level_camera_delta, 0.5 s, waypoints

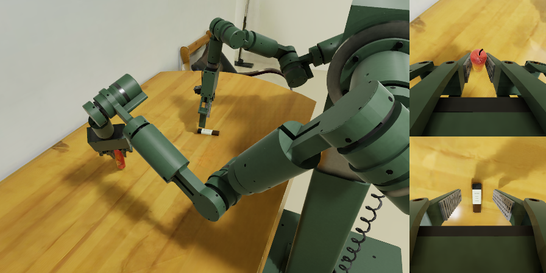R 0 598 956, -12 99 3, 23 0 97, 64. L -268 591 745, -12 79 61, 98 0 20, 25. Camera 656, 0 58 82, 100 0 0

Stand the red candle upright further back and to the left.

R494534499498500494476 L501513500500500500496
